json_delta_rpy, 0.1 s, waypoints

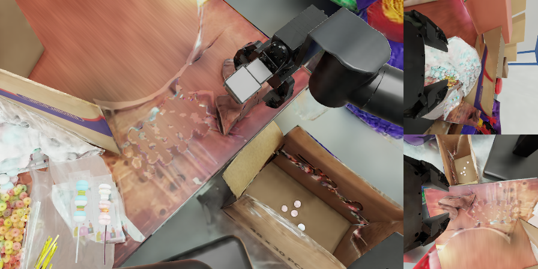R 413 -339 141, 12 3 -99, 93 35 12, 66. L 273 439 269, 75 -33 -58, -40 -92 0, 82. Camera 147 -47 863, 26 -19 -95, -35 -93 9

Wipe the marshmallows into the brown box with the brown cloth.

{"done": true}
